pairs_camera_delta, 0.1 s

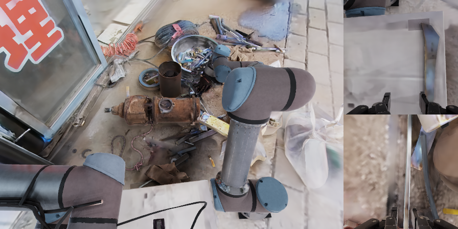R 157 -118 1120, -29 62 73, -86 17 -49, 25. L -26 354 500, 0 43 90, 8 90 -43, 48. Camera 924, -2 -52 -85

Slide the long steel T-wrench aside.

R: position x=-2 y=+4 z=+3 rotation rx=-0.1 ry=+0.0 rz=+0.0 grip=-25 | L: position x=+12 y=-94 z=+44 rotation rx=+0.0 ry=+0.0 rz=-0.1 grip=-1
